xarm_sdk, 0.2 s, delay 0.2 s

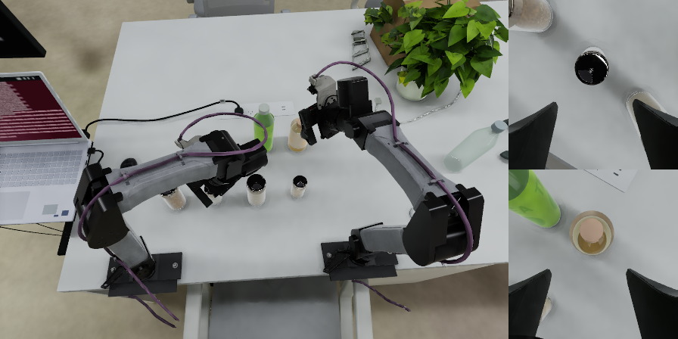R 340 -207 172, 65 38 -66, 50 -87 0, 87. L 182 86 133, 36 34 -87, 67 -74 -1, 86. Camera -149 -9 853, 47 -1 -88, -6 -100 -2
right.set_servo_cartesian([339.8, -206.7, 171.6, -179.9, -48.7, 30.0])
right.set_gripper_position(847)
left.set_servo_cartesian([181.6, 85.8, 132.9, -179.1, -29.6, 41.5])
left.set_gripper_position(843)

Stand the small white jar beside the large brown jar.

finish()
